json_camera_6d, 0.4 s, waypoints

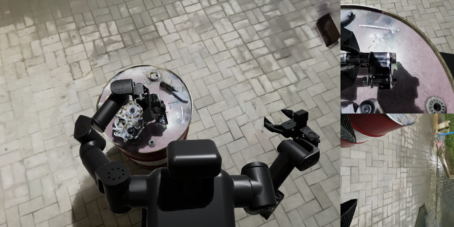R 504 -5 1153, -31 -51 80, 92 -37 12, 95. L -52 -13 1315, 38 34 86, -91 30 28, 20. Camera 1298, -1 -34 -94
{"right": {"position": [0.504, -0.005, 1.153], "rotation": [-0.234, -0.775, -0.587, 0.923, -0.367, 0.116], "gripper": 0.095}, "left": {"position": [-0.052, -0.013, 1.315], "rotation": [0.159, 0.892, -0.424, -0.912, 0.296, 0.282], "gripper": 0.020}}

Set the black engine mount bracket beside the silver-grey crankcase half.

{"right": {"position": [0.504, -0.005, 1.153], "rotation": [-0.234, -0.775, -0.587, 0.923, -0.367, 0.116], "gripper": 0.095}, "left": {"position": [-0.048, -0.019, 1.309], "rotation": [0.158, 0.895, -0.417, -0.907, 0.298, 0.297], "gripper": 0.000}}
